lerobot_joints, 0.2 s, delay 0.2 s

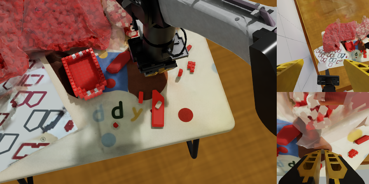R joints 38 132 104 -63 1 22, 344 -43 17, -1 -2 -100, 28 -96 2, 7. L joints 13 76 97 -83 5 11, 273 359 315, 48 2 -87, 2 -100 -1, 94. Camera -2 4 703, 39 -1 -92, -1 -100 1
{"right_j1.pos": 37.8, "right_j2.pos": 131.7, "right_j3.pos": 103.6, "right_j4.pos": -63.2, "right_j5.pos": 0.7, "right_j6.pos": 21.9, "right_grip.pos": 7, "left_j1.pos": 13.1, "left_j2.pos": 76.0, "left_j3.pos": 97.0, "left_j4.pos": -82.8, "left_j5.pos": 5.4, "left_j6.pos": 10.9, "left_grip.pos": 100}

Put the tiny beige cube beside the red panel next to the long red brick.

{"right_j1.pos": 39.9, "right_j2.pos": 125.4, "right_j3.pos": 104.2, "right_j4.pos": -66.8, "right_j5.pos": 0.5, "right_j6.pos": 28.1, "right_grip.pos": 4, "left_j1.pos": 13.1, "left_j2.pos": 76.0, "left_j3.pos": 97.0, "left_j4.pos": -82.8, "left_j5.pos": 5.4, "left_j6.pos": 10.9, "left_grip.pos": 100}
